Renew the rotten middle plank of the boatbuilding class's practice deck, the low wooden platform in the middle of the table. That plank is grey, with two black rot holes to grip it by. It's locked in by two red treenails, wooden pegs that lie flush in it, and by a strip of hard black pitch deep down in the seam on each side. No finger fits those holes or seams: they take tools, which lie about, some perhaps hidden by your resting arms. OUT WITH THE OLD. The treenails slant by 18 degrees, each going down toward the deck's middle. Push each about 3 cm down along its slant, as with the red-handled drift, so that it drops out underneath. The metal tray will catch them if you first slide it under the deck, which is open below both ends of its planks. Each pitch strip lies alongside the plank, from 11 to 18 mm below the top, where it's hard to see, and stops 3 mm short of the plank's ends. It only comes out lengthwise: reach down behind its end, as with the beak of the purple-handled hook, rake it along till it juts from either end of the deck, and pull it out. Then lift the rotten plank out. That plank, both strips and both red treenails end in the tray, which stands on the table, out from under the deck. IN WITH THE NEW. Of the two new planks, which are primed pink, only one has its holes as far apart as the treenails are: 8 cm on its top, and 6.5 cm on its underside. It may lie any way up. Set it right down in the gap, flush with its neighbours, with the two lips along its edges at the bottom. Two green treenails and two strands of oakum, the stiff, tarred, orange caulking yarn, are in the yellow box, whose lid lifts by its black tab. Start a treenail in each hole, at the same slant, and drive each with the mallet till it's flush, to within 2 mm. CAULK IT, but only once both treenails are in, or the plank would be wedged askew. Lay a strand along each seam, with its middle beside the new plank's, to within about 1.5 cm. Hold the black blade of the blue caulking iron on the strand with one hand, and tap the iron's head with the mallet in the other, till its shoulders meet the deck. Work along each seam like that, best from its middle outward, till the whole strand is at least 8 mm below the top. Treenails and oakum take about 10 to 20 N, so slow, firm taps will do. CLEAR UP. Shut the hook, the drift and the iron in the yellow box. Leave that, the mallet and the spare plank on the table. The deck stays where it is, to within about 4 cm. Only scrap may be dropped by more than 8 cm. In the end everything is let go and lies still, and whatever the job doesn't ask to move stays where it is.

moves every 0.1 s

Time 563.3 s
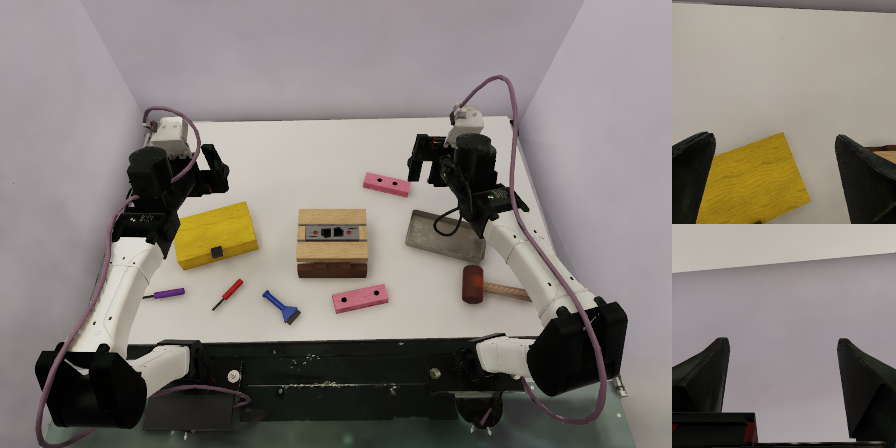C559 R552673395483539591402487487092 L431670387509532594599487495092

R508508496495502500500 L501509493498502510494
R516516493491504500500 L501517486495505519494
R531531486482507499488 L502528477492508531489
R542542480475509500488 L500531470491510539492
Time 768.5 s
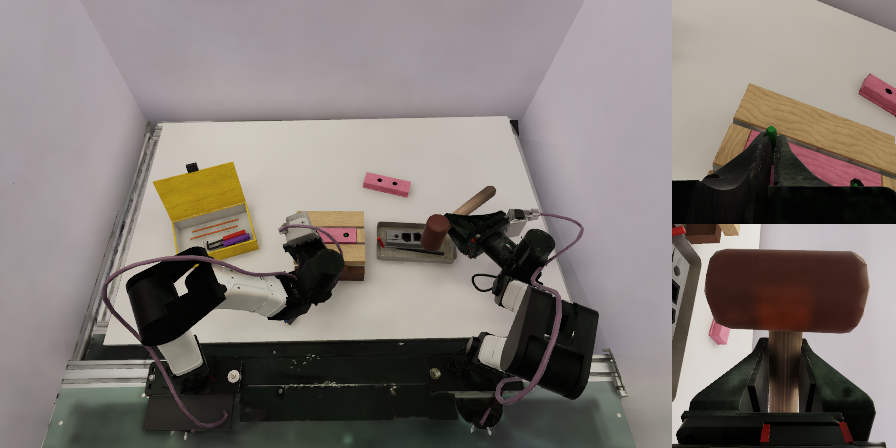C559 R564695371444510582496400509025 L484705371479510597594474523007

L496497500504494496494
L497498500503496497494
L497498500502497499494
hold
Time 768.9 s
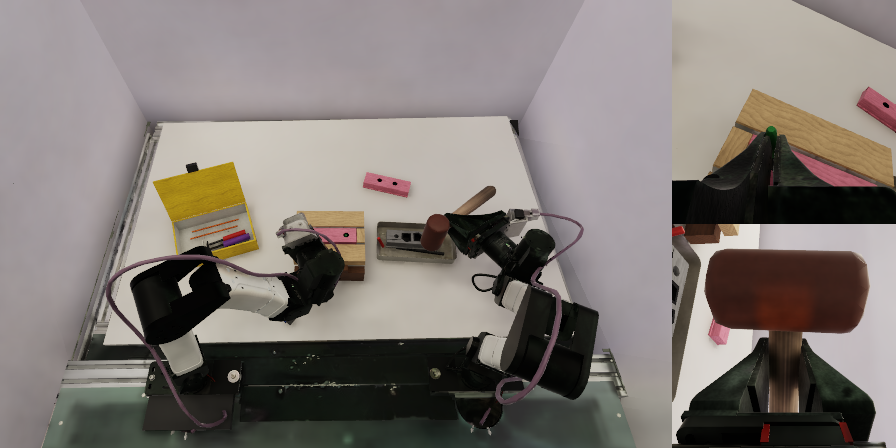C559 R564695371444510582496400509025 L484704371474507596591469527007

hold
hold
hold
hold
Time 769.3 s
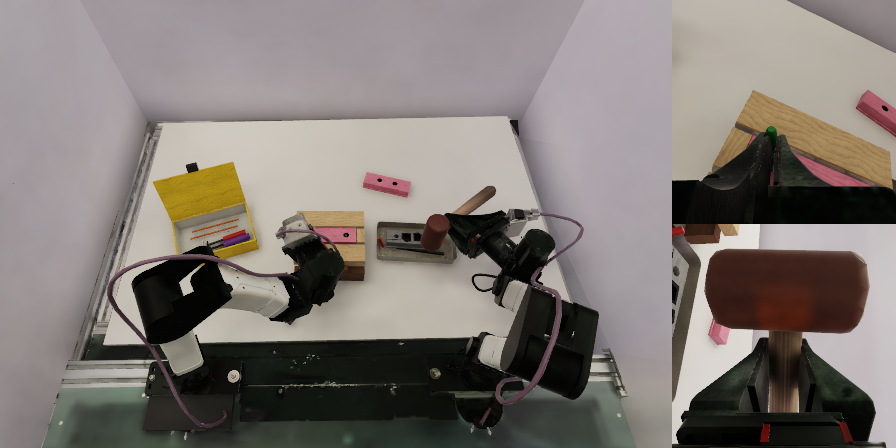C559 R564695371444510582496400509025 L484704371474507596591469527007

hold
L500502500
hold
L501502500
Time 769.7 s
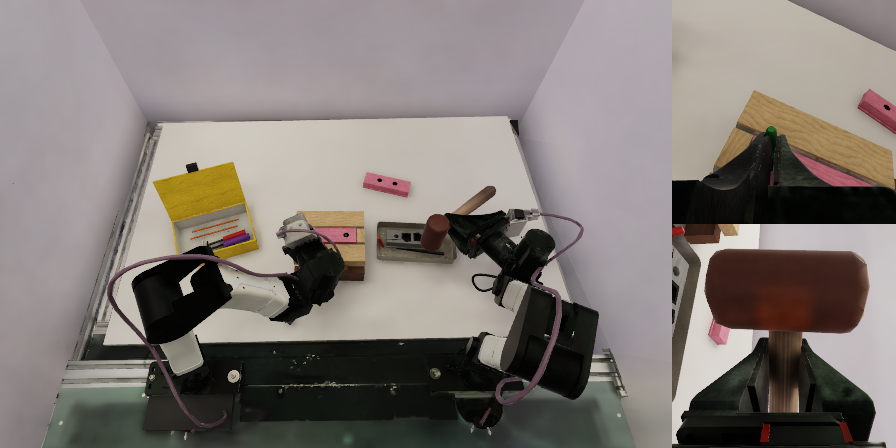C559 R564695371444510582496400509025 L483704371474507596591470527007

hold
L501503500499501500508
L502504500
L502505499
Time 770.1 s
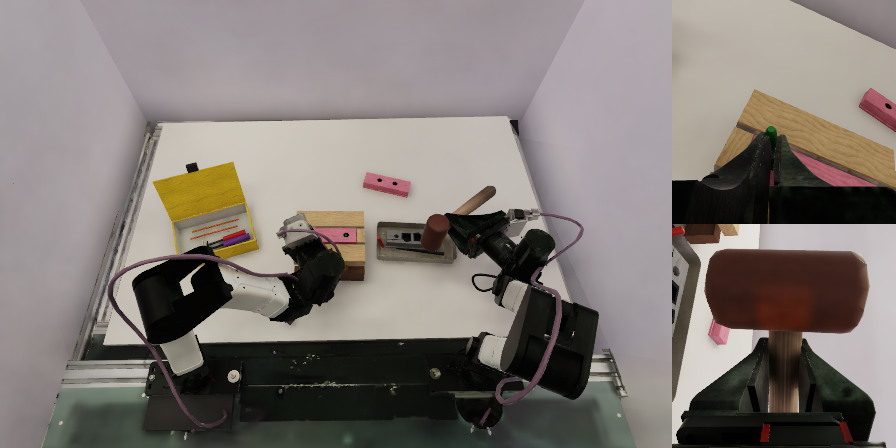C559 R564695371444510582496400509025 L483705371474507596592470527007

L503506499
L503505498
L503505498
L502503499
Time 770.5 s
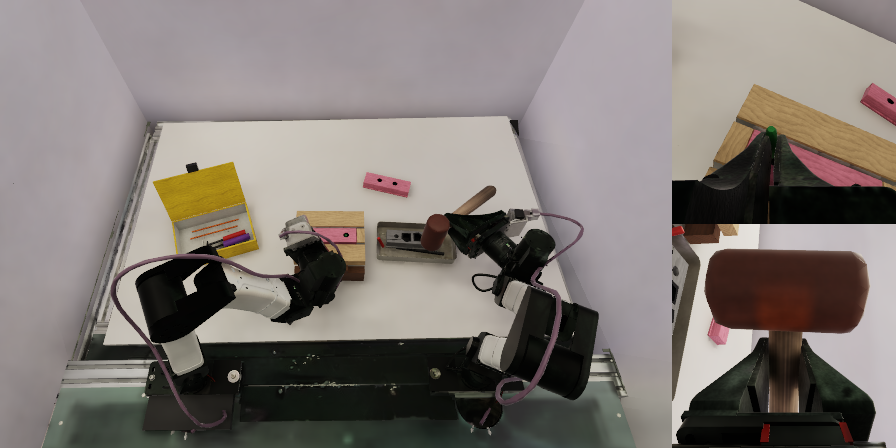C559 R564695371444510582496400509025 L484706370475508596592471527007

L501502500
L501503500
L501504500
L502506500
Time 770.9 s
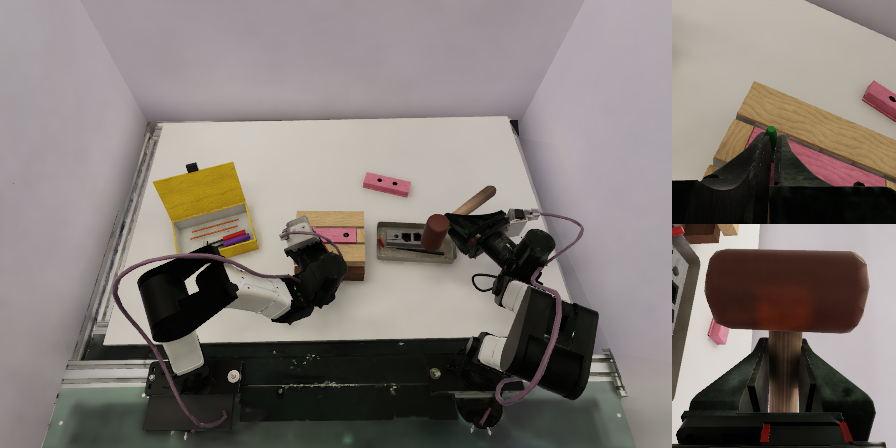C559 R564695371444510582496400509025 L484707370475508596592472527007

L503506500
L503506500501500497500
L503506500
L503508500
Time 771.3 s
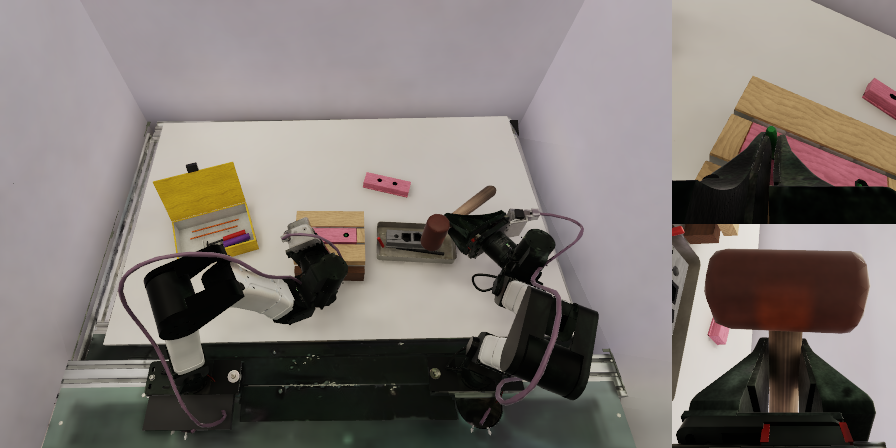C559 R564695371444510582496400509025 L485709370475508596592471526007

L503509499
L503508499
L502505499
L501502499
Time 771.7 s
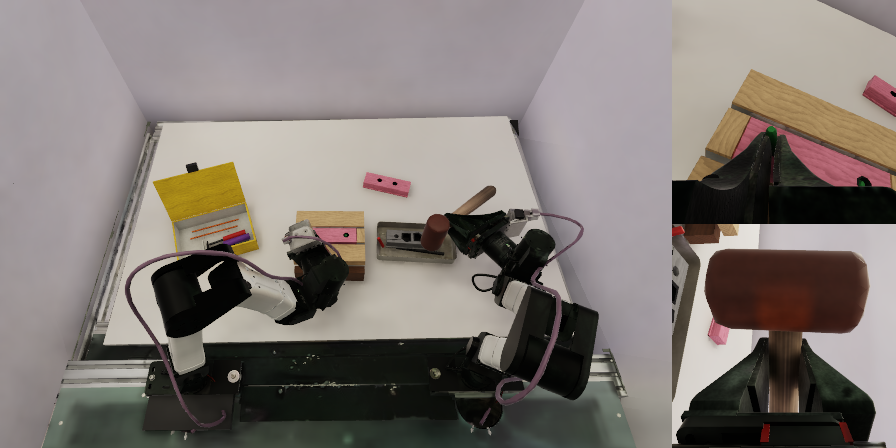C559 R564695371444510582496400509025 L486710370475508596592471526007

hold
hold
hold
hold
R488499503501498500490 L500501499500500500514
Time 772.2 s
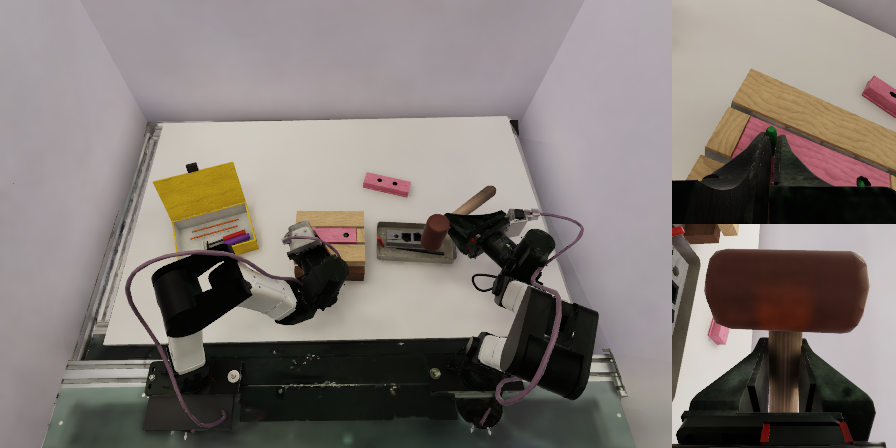C559 R564695371444510582496400509025 L486711370475508596592470526008

R475499505501496500490 L500501499500500500511
R454497511501493500490 L500500499500500500508
R439497516500492500490 L498501501
R431497522500493501490 L500496493
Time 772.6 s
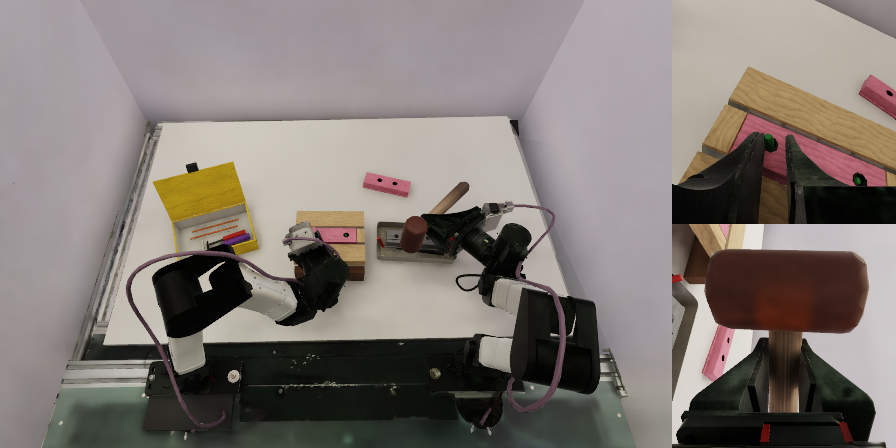C559 R547696370433510574494401509025 L486710370475507597592469526018

R430494529500495501490 L502490485
R432487535503497501490 L494484485495504505500
R433482537505497501490 L486478489492508507500
R440481535506498501490 L470475502486515511500
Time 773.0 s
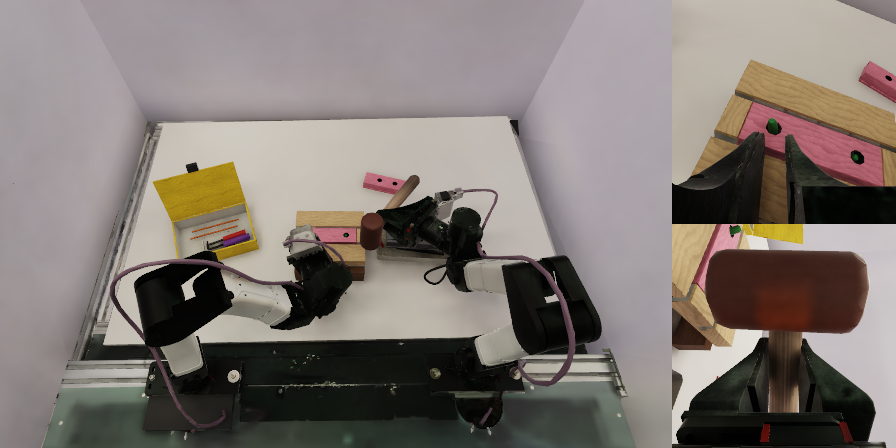C559 R523697375424513564492401511025 L486707365480511597594475522018

R445483532506499502490 L461479511481522515500
R458485526505500502490 L456492517476528520500
R467487522505501502490 L459502516473533524500
R475487519505501502490 L466512511471538525500
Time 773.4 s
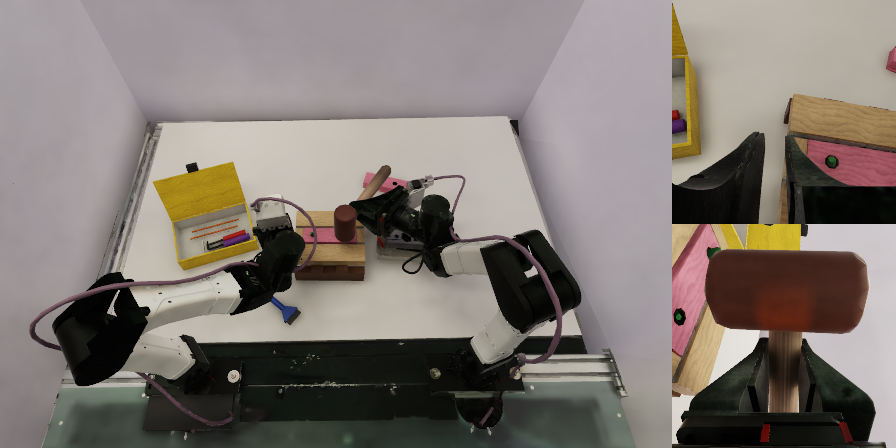C559 R510696379421513559492401510025 L469701371494529596599490509018

R477487518504501502490 L469519508470541526500
R483488515504502502490 L471518507471543525500
R489489512504502502490 L474510508472544521500
R494491510503503502490 L477500511475545518500
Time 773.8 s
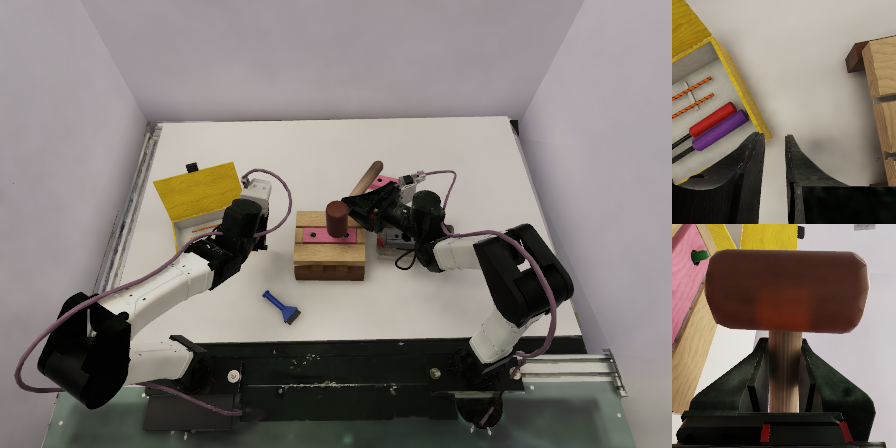C559 R506694381420512559492401508025 L453710374509560580597511480018

R495492510503502502490 L477499512476545517500
R495492510503502502490 L475503510476545517500
R495492510503502501490 L471505509475545517500
R496491508503502501490 L468504509476544516500
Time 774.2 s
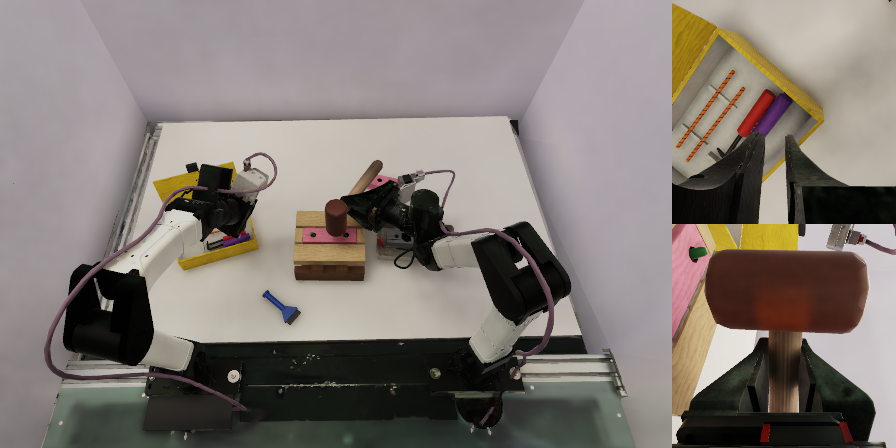C559 R505695382421512560492401509025 L442713378519583553582516445018

R497490505503501501490 L465502509476543516500
R499494502 L464502507478541515500
R500497501 L464501506478538514500
R500498500 L467502503481534512495
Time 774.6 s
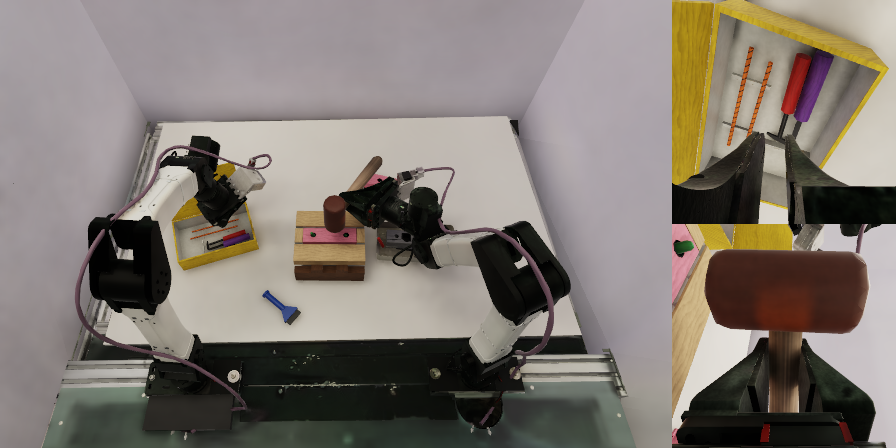C559 R505693383421510561493401507025 L430717382517596522557509418017

R499498500 L469501503483530511495
L474505501487524509500
L477508502491518507500
L484504503496512504500
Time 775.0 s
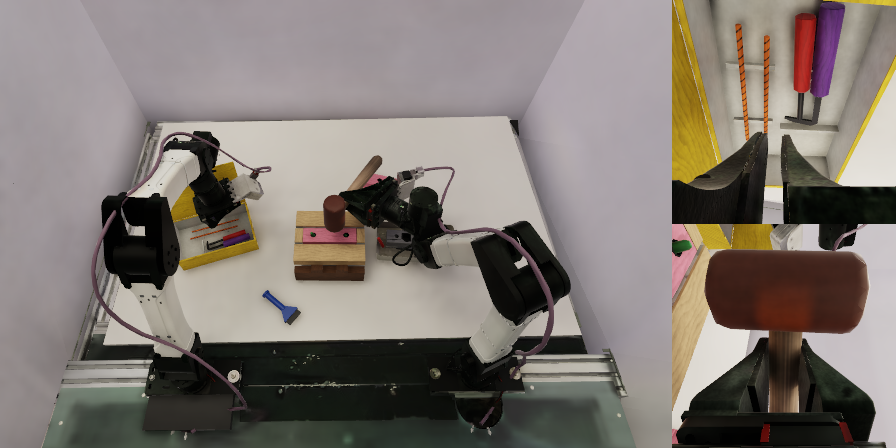C559 R505693383421510561493400507025 L424722381512599503538499407013

L488498504499507502500
L492491508502504500500
L494489509504502499500
L495490510504502499500
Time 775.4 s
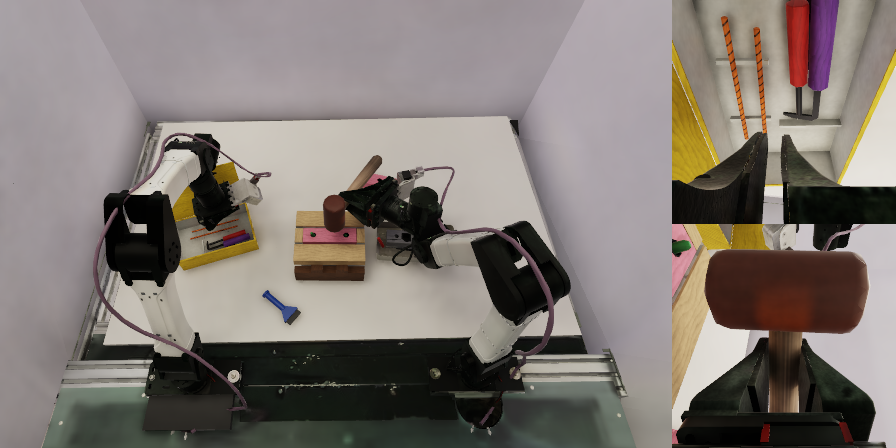C559 R505693383421510561493400507025 L423722381510599501534497406013

L495491509504501499500
L496492508503501499500
L498494506
L500497502
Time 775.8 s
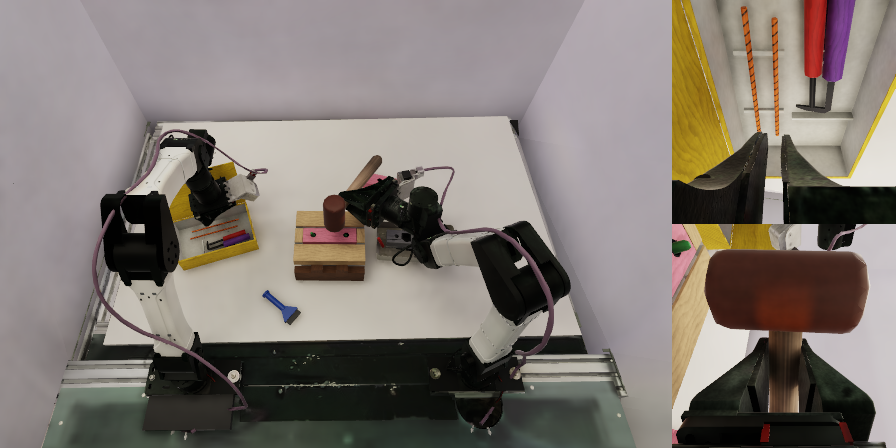C559 R505693383421510561493400507025 L421720383510599503533500406013

L502499500
L502501499
L502501499
L502500500
L502500500
L502500500
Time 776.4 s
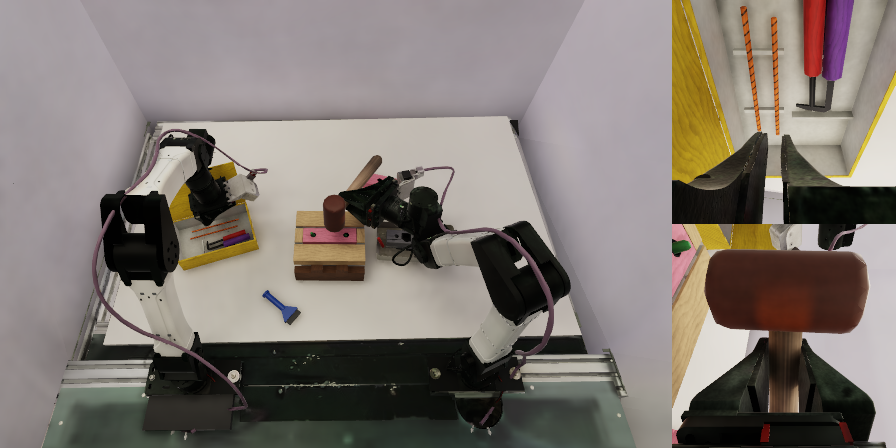C559 R505693383421510561493400507025 L421720383510599503532500405013

hold
hold
hold
hold
R488502500500500501490 L500510499
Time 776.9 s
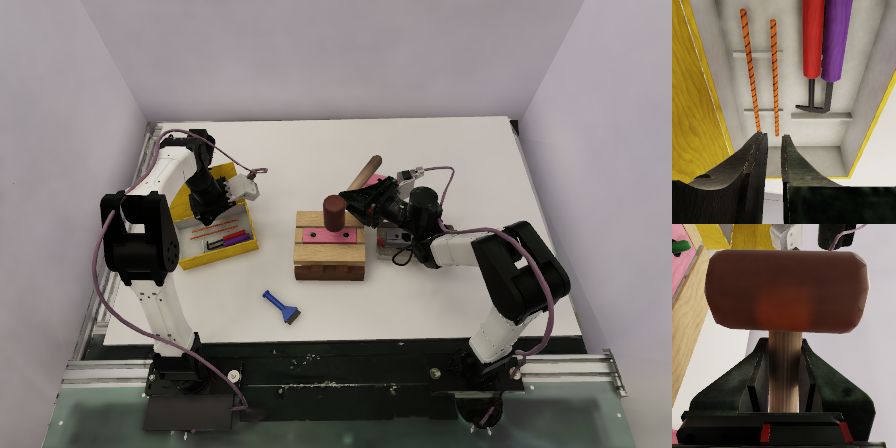C559 R505693383421510561493400507025 L421720383511599503532499405013

R475504500 L500519499500499499500
R465505500 L500528499
R462506501500501502490 L499536497
R471503503501503502490 L498536497
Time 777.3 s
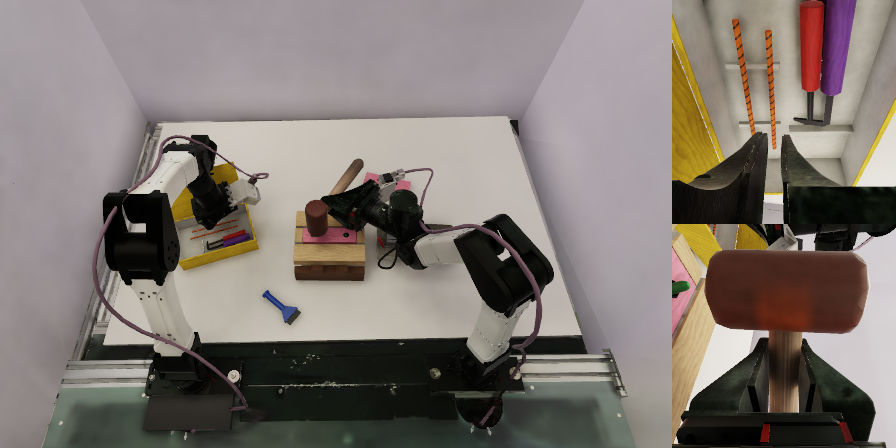C559 R493695381419510558492400506025 L422726382512599502532499405013

R478501506501504502490 L498534499
R490498507501504502490 L498526501
R497496507501504502490 L498521501
R511518507501504502490 L498515500
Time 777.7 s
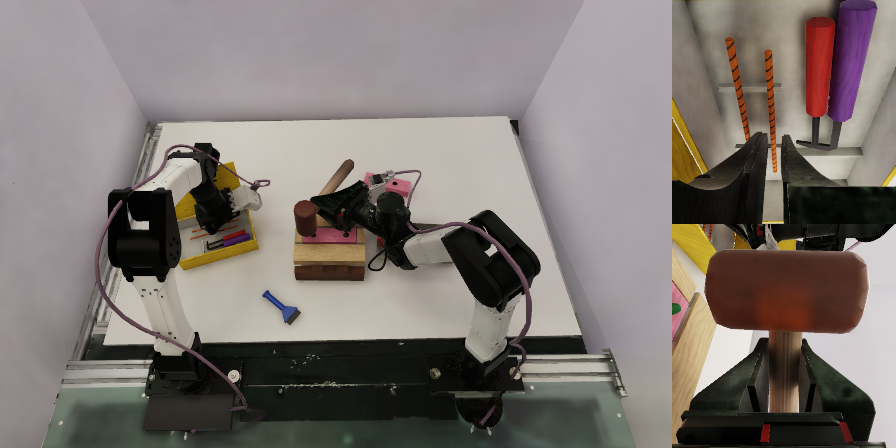C559 R488696382420509559493400505025 L422731383512599503532499405013

R520542507500503501490 L498512498
R519543505 L498510496
R518534501497502500490 L498510495
R505495496 L498510494
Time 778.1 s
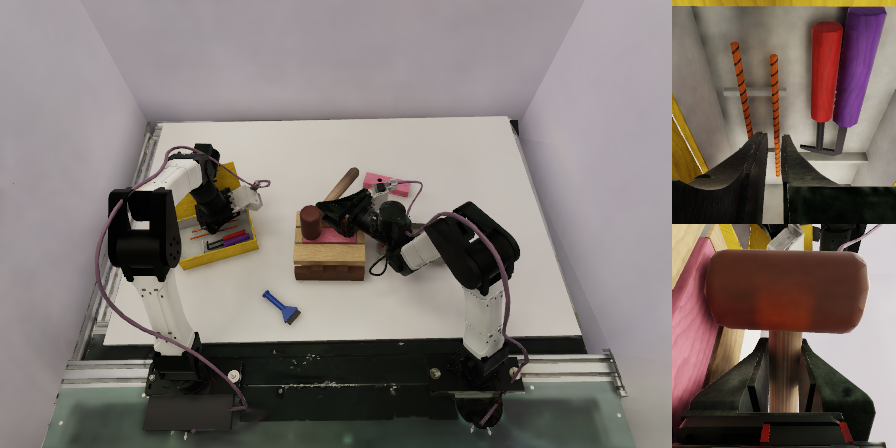C559 R491705385422508562495400507025 L422732383512599504532500405013

R495472493501499499490 L498508495
R495473493 L499505497
R497474495 L500502500
R506495499 L500500500501500500487
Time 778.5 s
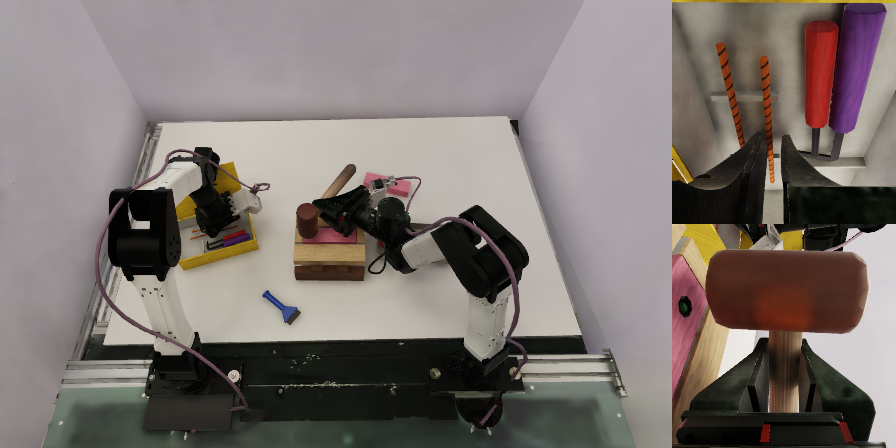C559 R489700383421507560495400506025 L421734382512599503533499406010

R515522502500502499490 L500500500501500500487
R516526502 L500500499500500500493
R514524500
R505500497
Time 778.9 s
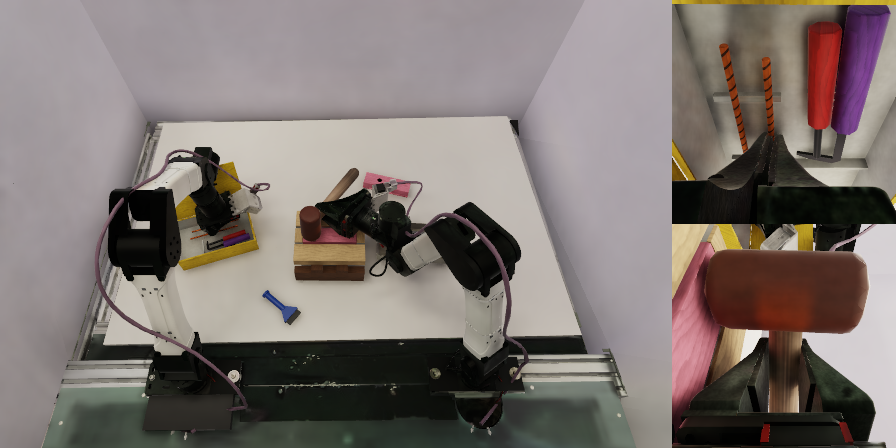C559 R491705384422509561494400507025 L421734382512599503533499406003

R495472494501499500490
R496473495
R497473496
R506494500
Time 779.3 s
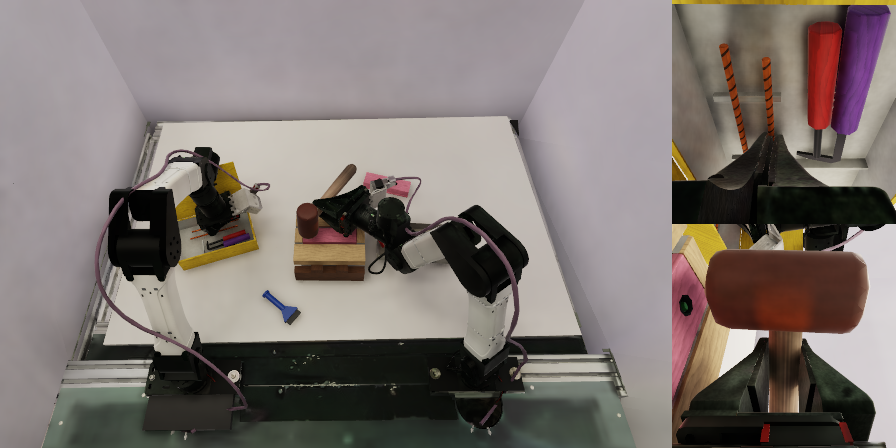C559 R489700383421508561495400506025 L421734382512599504533499406003

R515520502500501499490
R515523501
R513522500
R504500495
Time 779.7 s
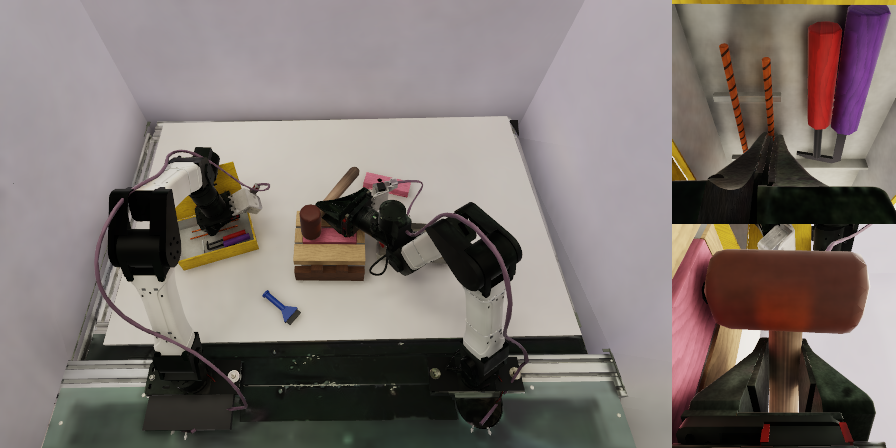C559 R491705385422509562495400507025 L421734382512599504533500406003

R495475493
R495474494
R497475495
R499477498
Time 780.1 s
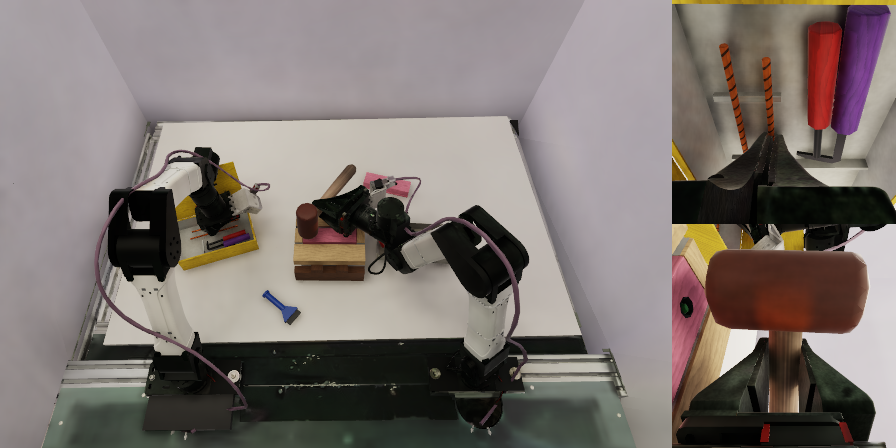C559 R489700383421508561495400507025 L421734382512599504533500406003

R501484499
R502488499
R502486499
R502485499
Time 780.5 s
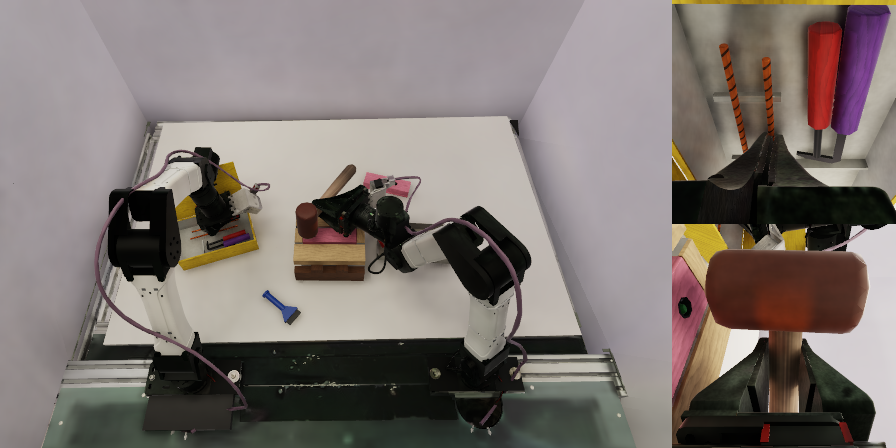C559 R489701383421510561493401508025 L421734382512599504533500406003

R502485499
R501487499
R501491499
hold
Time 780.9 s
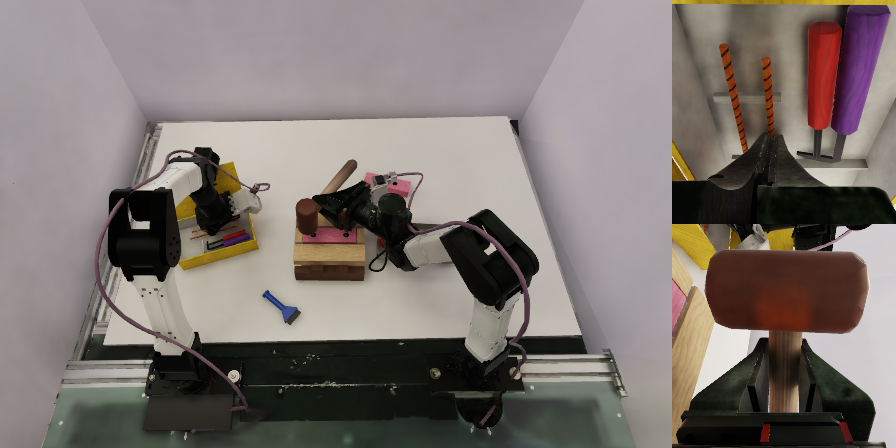C559 R489696383421508561495400506025 L421734382512599504533500406003

R500504500
R500505500
R500503500
R500503500
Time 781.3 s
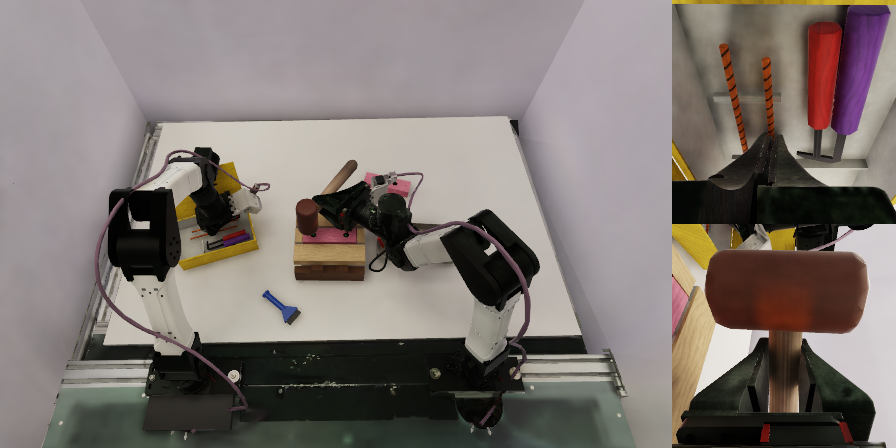C559 R490696383421508561494400506025 L421734382512599504533500406003

R500502500
R500502500
R500502500
R500502500
R500502500
R514502499500501500490 L500487500
R527502498500503500490 L500474500
R550502494500506500490 L502461500
R568499490501508500490 L504449500
R581491486503509502490 L520438505504501499497
